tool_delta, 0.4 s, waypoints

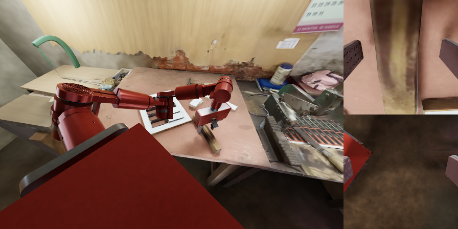R 507 415 -127, 13 97 19, 99 -10 -14, 94. L 195 525 366, 0 100 1, -94 0 -34, 80. Base. Head 46 47. Camera 559, 0 74 68, 100 -1 0

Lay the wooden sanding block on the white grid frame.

R500500500 L498499513501500499462 B500500500 E500499
